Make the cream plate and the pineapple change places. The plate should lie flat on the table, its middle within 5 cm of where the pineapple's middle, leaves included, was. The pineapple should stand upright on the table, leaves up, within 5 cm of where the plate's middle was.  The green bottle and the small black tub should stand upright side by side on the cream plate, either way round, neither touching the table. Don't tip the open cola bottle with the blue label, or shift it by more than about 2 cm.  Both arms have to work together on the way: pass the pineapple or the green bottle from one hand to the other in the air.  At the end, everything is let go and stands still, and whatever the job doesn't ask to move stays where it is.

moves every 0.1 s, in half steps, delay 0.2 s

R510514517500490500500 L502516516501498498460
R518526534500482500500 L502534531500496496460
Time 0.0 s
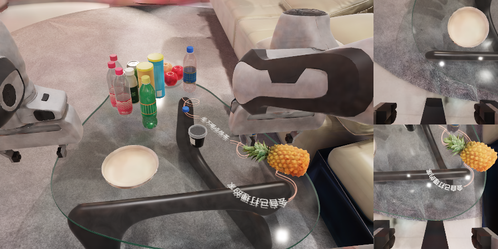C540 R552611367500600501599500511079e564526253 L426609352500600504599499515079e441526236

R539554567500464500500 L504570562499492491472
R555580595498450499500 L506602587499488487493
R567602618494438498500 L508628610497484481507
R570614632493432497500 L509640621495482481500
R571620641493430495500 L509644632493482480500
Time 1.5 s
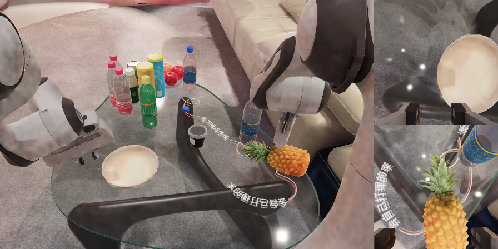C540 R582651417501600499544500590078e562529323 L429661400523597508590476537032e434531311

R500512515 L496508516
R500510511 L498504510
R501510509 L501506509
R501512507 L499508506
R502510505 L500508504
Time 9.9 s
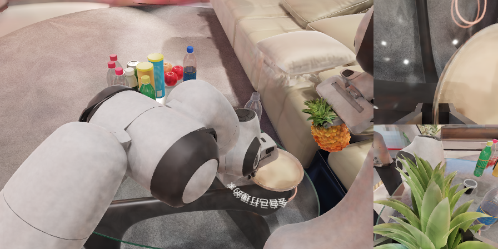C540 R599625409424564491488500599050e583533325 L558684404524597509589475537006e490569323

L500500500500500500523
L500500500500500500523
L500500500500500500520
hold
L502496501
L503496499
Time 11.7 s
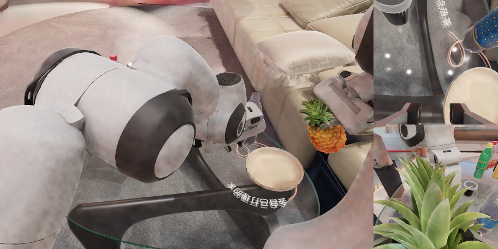C540 R593626408421561490488500599050e581532325 L536655415518597518593477528029e477549317

R316512478497500518490 L328394490511524511500
R315512476495502517490 L330396491511524511500
R317512475495502517490 L333398494511526511500
R322512479495502517490 L339406510512526512500
R322514483495502517490 L344412525512528512500
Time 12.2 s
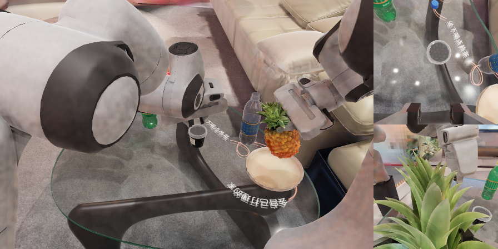C540 R558628406413548487485499599050e574530323 L505635421513596525597483516029e463536311

R323516492494502519490 L358424553514528513500
R324518499494502519490 L371436578514528513500
R324522510496500520490 L395452610514528513500
R325528519496500520490 L414466637514528513500
R323534527498500521490 L436484662514526513500
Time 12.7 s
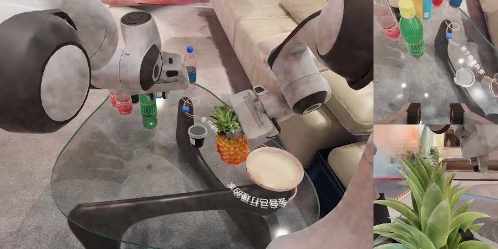C540 R523630404407534486486500599050e567530325 L477619434509594534600490501029e453532311

R322538535497498523490 L450500679512526512500
R323538544499498523490 L469510661509522508500
R320538550498498525490 L480514639507518505500
R319540553498498525490 L495514594504514500500
R315540556498498525490 L504508556502512496500
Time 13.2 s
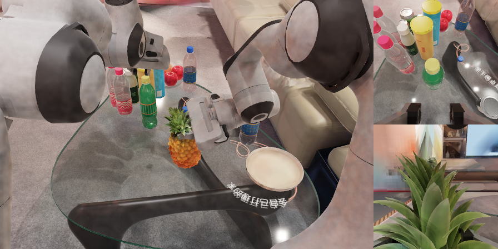C540 R493633405404522486485501599050e560534332 L465615458504591540600500490029e452541323

R324546556498498525490 L509504530500508496500
R333550555500500526490 L507498514501508494500
R386560547500500520490 L505496509501506494500
R433570541501502513490 L503498503499506493500
R471562538501502507490 L501500503498506495500
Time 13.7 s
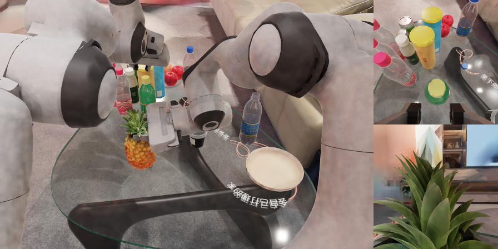C540 R459639409402508483483501599050e552547346 L465617467504591542599502487029e452548330

R488550534502504505490
R492536529502502505490
R492528525
R491520520
R492514518
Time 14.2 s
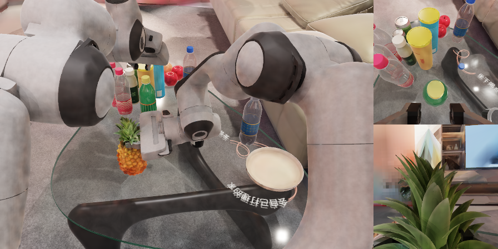C540 R456648412401505484484502599050e550556352 L465617468507591541599499485029e451549331

R493510517
R493508517
R493506517
R494506515
R494506508
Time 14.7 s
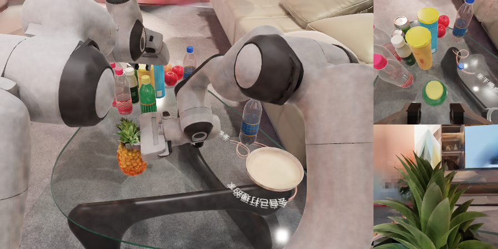C540 R456649413401505485485501599050e550558353 L465617468507591541599499484029e451549331

R495504502
hold
hold
hold
R503500497
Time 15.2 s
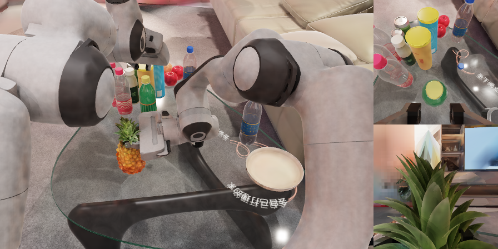C540 R455650414401504484484500599050e550559355 L465617468507591541599499484029e451549331

R503500497
R504500500
R504500500
hold
hold
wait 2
